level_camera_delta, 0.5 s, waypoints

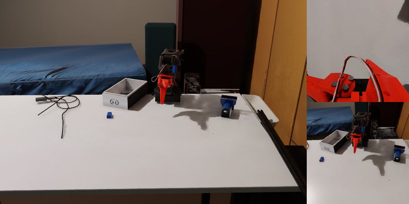R 32 431 1013, -12 85 -52, -5 51 86, 97. Camera 495, 0 40 92, 100 0 0

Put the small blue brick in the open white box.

R409496506533517507463
